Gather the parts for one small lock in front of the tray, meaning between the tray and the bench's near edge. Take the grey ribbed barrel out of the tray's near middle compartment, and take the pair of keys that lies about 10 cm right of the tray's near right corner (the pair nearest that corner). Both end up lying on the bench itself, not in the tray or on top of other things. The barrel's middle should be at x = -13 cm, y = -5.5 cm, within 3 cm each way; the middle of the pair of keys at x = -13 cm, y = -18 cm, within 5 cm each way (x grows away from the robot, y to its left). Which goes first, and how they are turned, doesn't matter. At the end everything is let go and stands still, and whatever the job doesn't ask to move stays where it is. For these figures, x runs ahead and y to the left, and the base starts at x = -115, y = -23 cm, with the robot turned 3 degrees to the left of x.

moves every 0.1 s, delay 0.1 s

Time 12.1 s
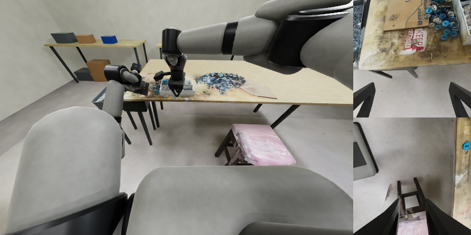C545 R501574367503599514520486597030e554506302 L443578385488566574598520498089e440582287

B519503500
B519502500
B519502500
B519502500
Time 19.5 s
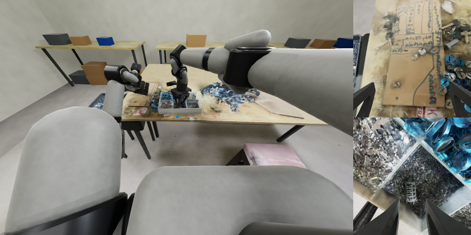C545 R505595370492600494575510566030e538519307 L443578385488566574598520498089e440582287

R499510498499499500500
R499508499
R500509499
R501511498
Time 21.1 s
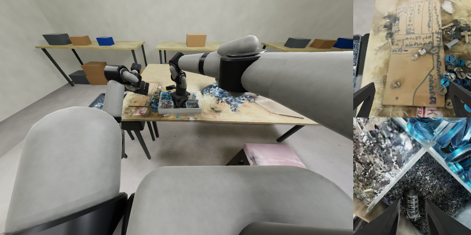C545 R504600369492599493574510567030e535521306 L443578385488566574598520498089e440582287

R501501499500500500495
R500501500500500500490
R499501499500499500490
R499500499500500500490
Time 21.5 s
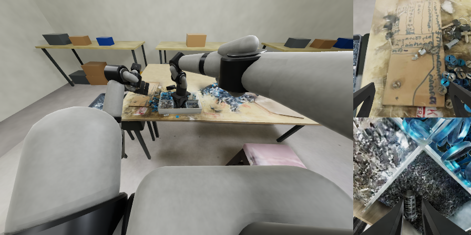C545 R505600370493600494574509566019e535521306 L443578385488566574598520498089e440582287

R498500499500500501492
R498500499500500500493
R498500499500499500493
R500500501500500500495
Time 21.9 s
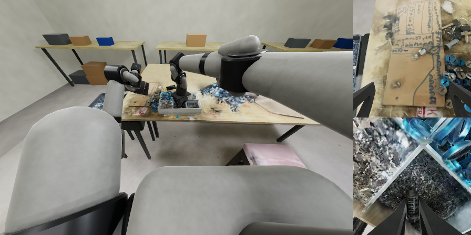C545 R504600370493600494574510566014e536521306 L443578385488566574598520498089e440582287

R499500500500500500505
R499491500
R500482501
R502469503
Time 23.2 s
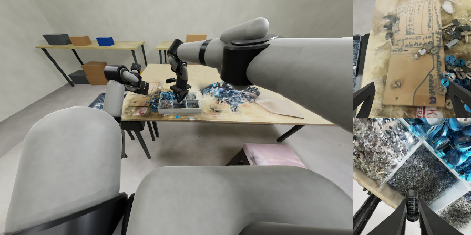C545 R504589370492600494573510567014e534515304 L443578385488566574598520498089e440582287

R501498501
hold
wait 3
R498500497501496499500
R497500494502491499500
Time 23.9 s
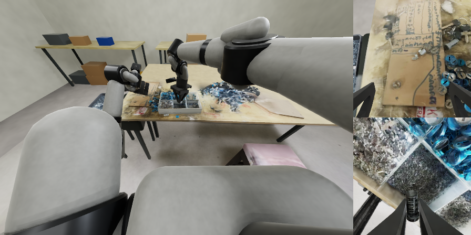C545 R504589370492600494573510567014e535515304 L443578385488566574598520498089e440582287

R495500491504486498500
R496500492505484498500
R496499491505483498500
R496499490505483498500
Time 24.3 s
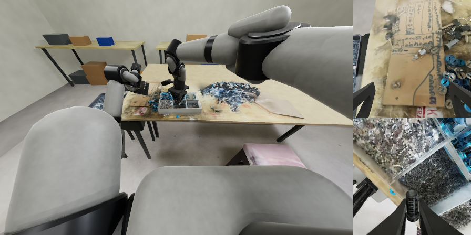C545 R502589365496600497559505581014e541511303 L443578385488566574598520498089e440582287

R495500489505483498500e510486493
R494500490505484498500e508486493
R494499490505483498500
R494499490505483498500
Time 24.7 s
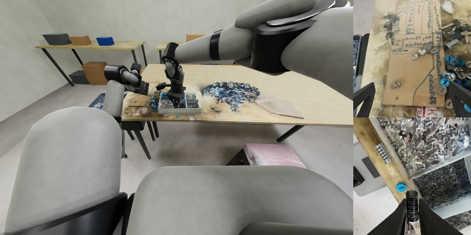C545 R499589360498600502539499592014e546506301 L443578385488566574598520498089e440582287

R496500489504483498500
R494501489504483498500
R494502487504483498500
R493503487504482498500
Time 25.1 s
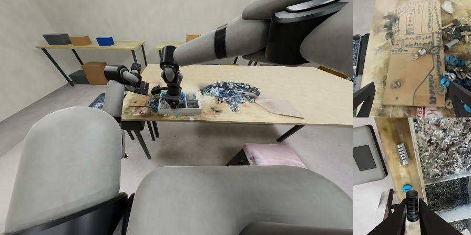C545 R496589355500600508515492598014e548503299 L443578385488566574598520498089e440582287

R496514493503488499500
R499522499501494500500
R500526500501496500500
R499518498
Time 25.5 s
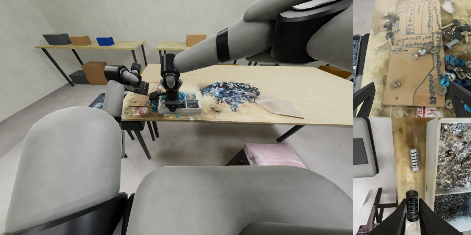C545 R495593354500599512502488599014e550502299 L443578385488566574598520498089e440582287

R497513499
R498514501
R498516500
R499513501
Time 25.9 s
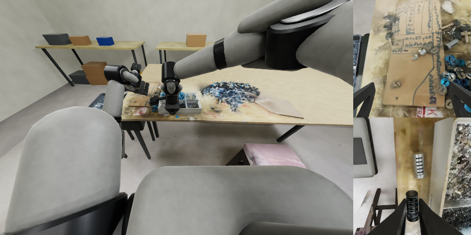C545 R495598353500599512500488599014e550505300 L443578385488566574598520498089e440582287

R499510502
R499511501e502510506
R499511501e502511506
R499511500
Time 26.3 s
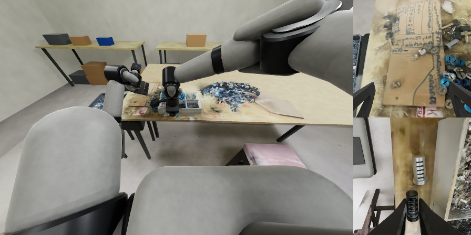C545 R495602354499599512499488599014e550508302 L443578385488566574598520498089e440582287

R499506500
R500504501
R500502501
R500502501
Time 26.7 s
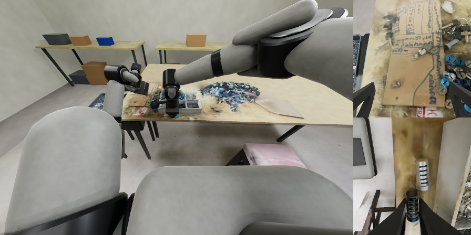C545 R495604354499599512499488599014e550510303 L443578385488566574598520498089e440582287

R500502501
R500502501
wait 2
R499500500500500500514
R500500500500500500512
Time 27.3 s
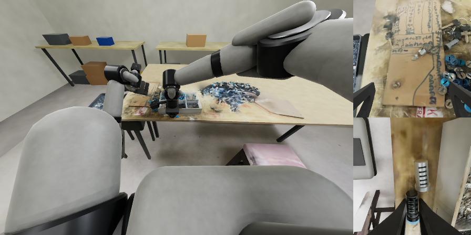C545 R495604354499599512499488599016e550510303 L443578385488566574598520498089e440582287

R500500500500500500508
hold
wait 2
R500486498
R500472496
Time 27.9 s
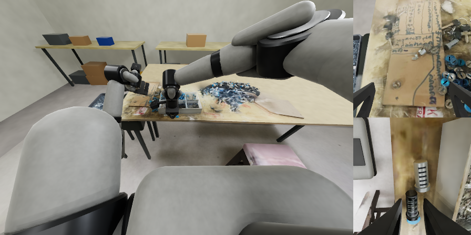C545 R494604354499599513499487599025e550509302 L443578385488566574598520498089e440582287

R513463500499505500500
R526462504498510500500
R538478508498514500500
R538492509498514501500
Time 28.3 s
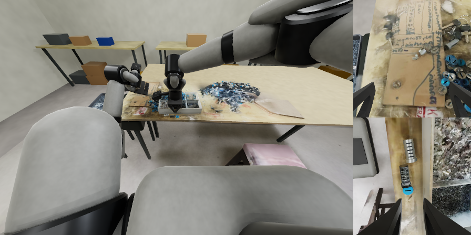C545 R500591355500599512507488599025e553503299 L443578385488566574598520498089e440582287

R532501507498512501500
R533502508497513500500
R536501510497514500500e519507503
R535500510498514501500e520507502
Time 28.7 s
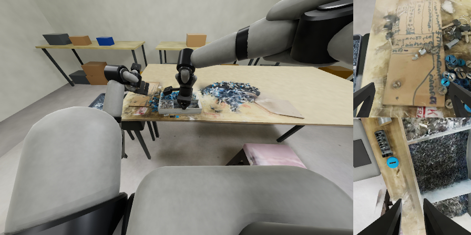C545 R513591359501600510524490597025e560502298 L443578385488566574598520498089e440582287

R534501509498513502500
R535501510498514501500
R533500510498513501500
R533500510498513501500
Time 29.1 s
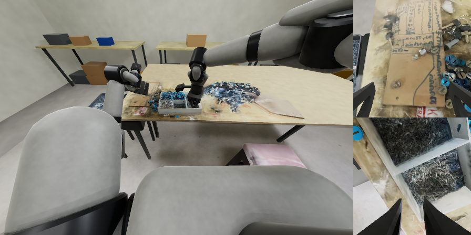C545 R527591364502600507541493591025e566505299 L443578385488566574598520498089e440582287

R533500509497514501500
R532500508497513501500
R531501507497513502500e512508501
R531502507498513502500e512508502
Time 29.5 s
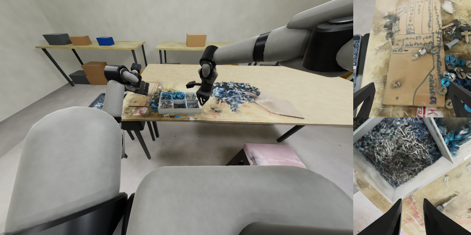C545 R540591369503600505556494582025e569506299 L443578385488566574598520498089e440582287

R532503507498512501500
R522502503498508501500
R514504500498504501500
R513507500498502501500
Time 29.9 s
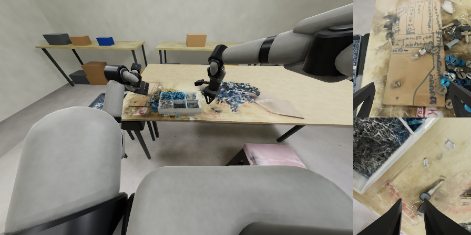C545 R550592372502600504567496574025e572509300 L443578385488566574598520498089e440582287

R515507500499502501500
R514506499
R510505500499502501500
R507505500
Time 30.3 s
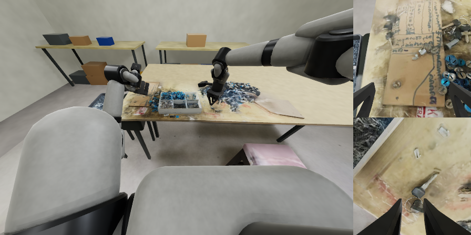C545 R555594372502600502569497572025e574510300 L443578385488566574598520498089e440582287

R507504500
R505504499
R508504500499501500500
R507503500
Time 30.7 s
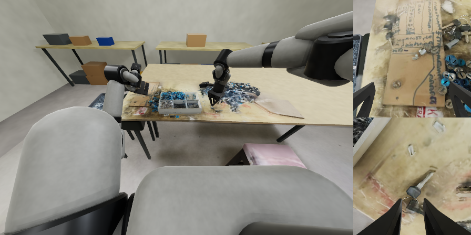C545 R557596372502600502570497572025e574511300 L443578385488566574598520498089e440582287

R503502499
R499501498
R499501498
hold
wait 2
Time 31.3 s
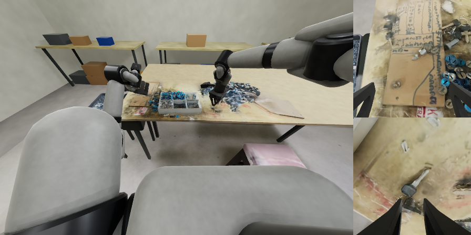C545 R559596373503600502570497571025e574511300 L443578385488566574598520498089e440582287

hold
hold
hold
hold
R499502499500497500511
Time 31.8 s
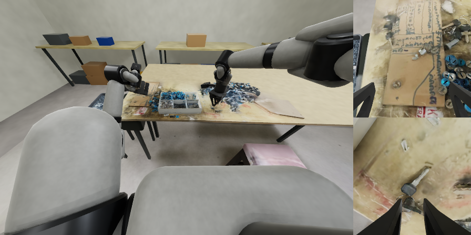C545 R559596373502600502570497571025e575511300 L443578385488566574598520498089e440582287

R498504498500494500511
R499508498501492500507
R500509499501491500500
R501507499500494500500
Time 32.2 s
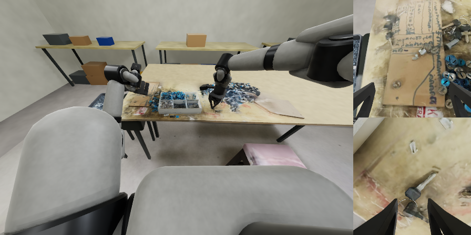C545 R558599372501600502564498577035e576511299 L443578385488566574598520498089e440582287

R500506499
R499506500
R500508500501499499500
R500508501
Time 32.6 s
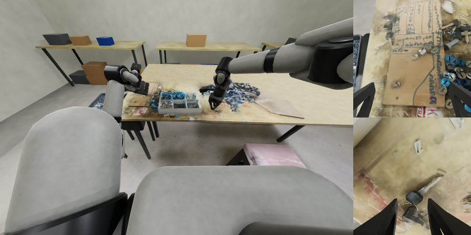C545 R559602371501600501561499579036e576512299 L443578385488566574598520498089e440582287

R500507501
R500506501
R500503502
R500500502
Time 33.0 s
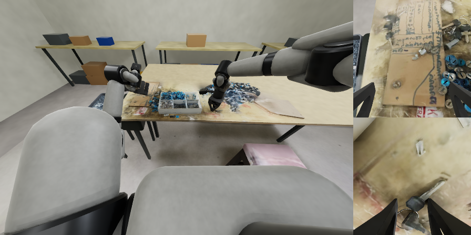C545 R559604371501600502561498580036e577514300 L443578385488566574598520498089e440582287

R500499502
R501499502
R501499503
R500499503
R500499502
hold
R499500500500500500495
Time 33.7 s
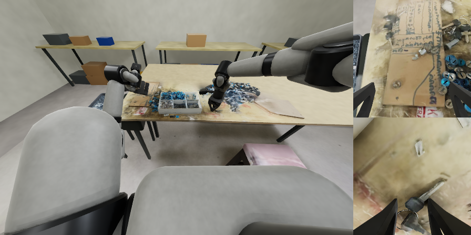C545 R559605371501600502561498580036e577514300 L443578385488566574598520498089e440582287

R499500501500500500495
R500500501500500500490
R500500500500500500490
R501500500500500500490
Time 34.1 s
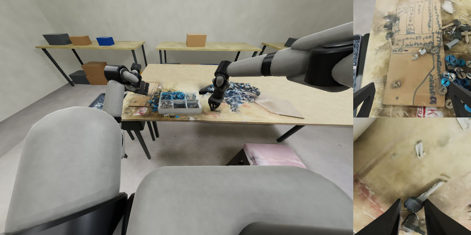C545 R558605371501600502560497580025e577514300 L443578385488566574598520498089e440582287

R500499500500500500490
R501499500500500500495
R500499500500500500495
R500488500500500500495
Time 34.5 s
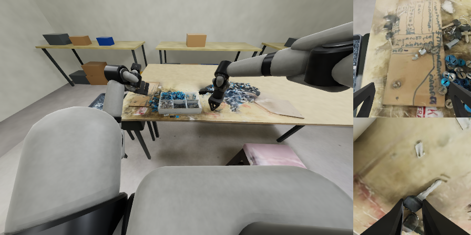C545 R558605371501600502560497580022e577513300 L443578385488566574598520498089e440582287

R500477499500500500505
R500461500
R500452499
R501467499
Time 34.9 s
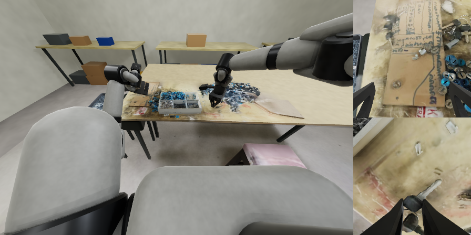C545 R558595372500600502560498580022e576509298 L443578385488566574598520498089e440582287

R502487498
R501501496
R501502496
R501501496
R501501496
R500501497
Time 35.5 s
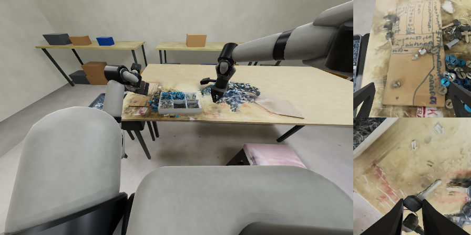C545 R558589372501600504560496580022e576505296 L443578385488566574598520498089e440582287

hold
hold
hold
R493500495500496500500
R485500490500491500500
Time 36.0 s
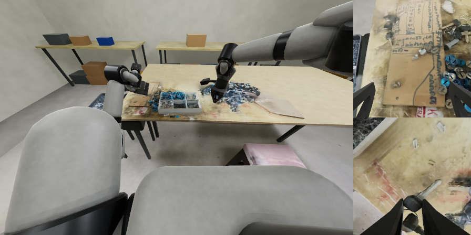C545 R558589371501600503559497581022e576505296 L443578385488566574598520498089e440582287

R476499486501487500500
R470495486503484500500
R481495493503490500500
R481496493502490500500
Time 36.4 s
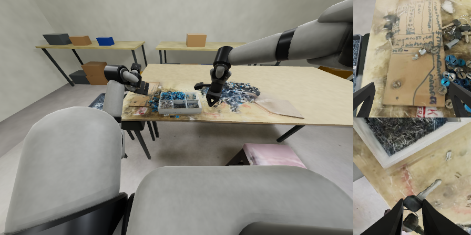C545 R549591363501600501545498589022e577503294 L443578385488566574598520498089e440582287

R477497490503487500500
R479497492503489500500
R479496492503489500500
R476496490503486499500
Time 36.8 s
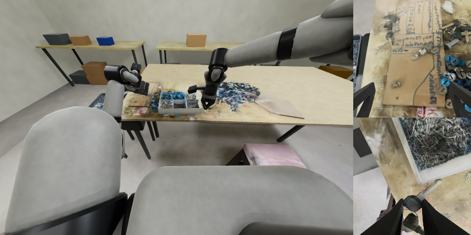C545 R541591358500600502532498595022e576501292 L443578385488566574598520498089e440582287

R479497492502489500500
R478497492503489500500e500498499
R473497488503485500500
R477497491502489501500
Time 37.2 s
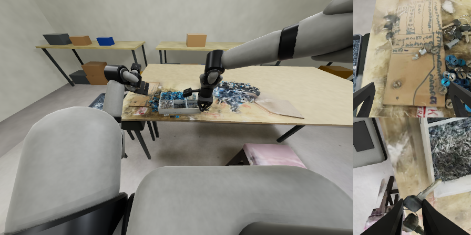C545 R534591353501600504517496599022e576499291 L443578385488566574598520498089e440582287

R478502494502490500500
R473506492502488500500
R475505493502490501500
R483512499502495501500
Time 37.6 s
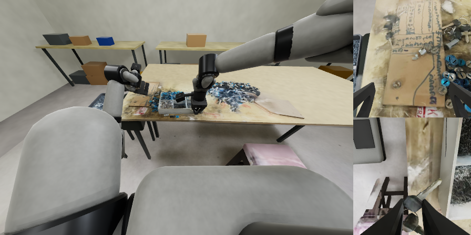C545 R525592348500600505502495600022e574499292 L443578385488566574598520498089e440582287

R491516507
R491519506
R493514506
R496510508
